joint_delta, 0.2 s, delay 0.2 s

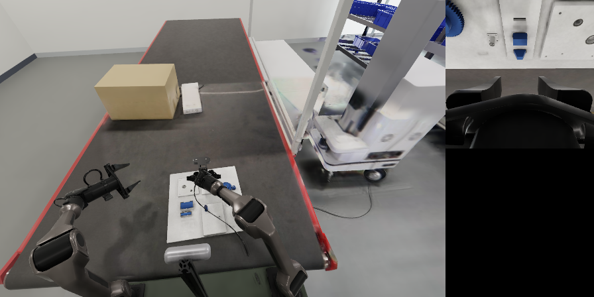R joints 39 130 -105 -32 42 54, 487 -3 100, 59 5 -80, -7 100 1, 47. L joints 27 100 -64 -82 60 -29, 432 310 228, 73 -60 -34, -66 -47 -58, 85. Camera -122 -68 925, 69 -4 -72, -8 -100 -2

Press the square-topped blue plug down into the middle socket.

R502517526471465539499 L500500500500500500501
